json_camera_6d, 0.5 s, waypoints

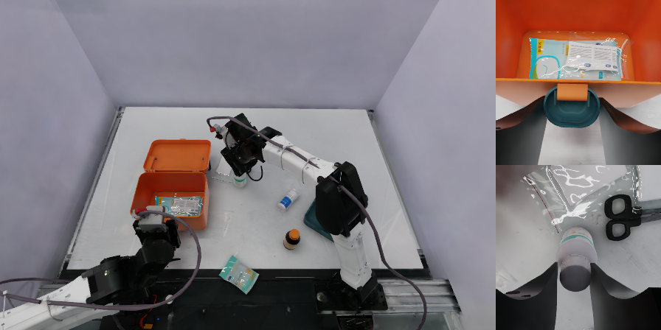R -30 13 892, -38 19 91, 70 -58 41, 27. L -240 176 760, -2 -60 80, 100 -2 1, 49. Camera 839, 2 -56 -83
{"right": {"position": [-0.030, 0.013, 0.892], "rotation": [-0.609, -0.788, -0.086, 0.699, -0.585, 0.413], "gripper": 0.027}, "left": {"position": [-0.240, 0.176, 0.760], "rotation": [-0.011, -0.801, -0.599, 1.000, -0.022, 0.010], "gripper": 0.049}}

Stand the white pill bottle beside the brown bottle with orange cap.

{"right": {"position": [-0.031, 0.008, 0.886], "rotation": [-0.604, -0.790, -0.104, 0.698, -0.588, 0.410], "gripper": 0.000}, "left": {"position": [-0.242, 0.178, 0.761], "rotation": [0.016, -0.805, -0.593, 1.000, 0.000, 0.027], "gripper": 0.005}}
